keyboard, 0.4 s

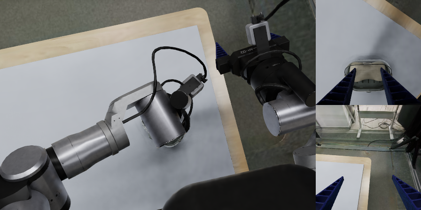R 193 898 327, -28 58 76, 94 2 34, 103. L 40 1034 165, 19 97 18, 70 0 -72, 53. Camera 1125, 0 98 18, 100 0 0

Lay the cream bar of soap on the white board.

L> a18 f1 s17 z50
